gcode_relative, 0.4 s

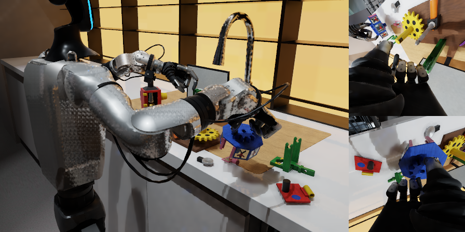R 315 -282 112, 11 55 -83, -96 26 5, 45, tips -9 -67 143, -8 -126 145, 3 -82 91, 19 -84 92, 32 -91 85. L 345 -45 167, -17 -79 -59, 96 -26 6, 27, tips -3 82 138, -2 123 140, 6 89 85, 19 95 84, 32 100 78. Camera -221 -670 378, 60 73 -33, 77 -64 0

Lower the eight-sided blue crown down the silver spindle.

T1 G91 G1 X-3.6 Y41.6 Z20.7 A16.2 B-2.0 C-0.3 S0.0
T2 G91 G1 X-6.1 Y29.6 Z17.9 A-15.2 B3.1 C-1.4 S30.6
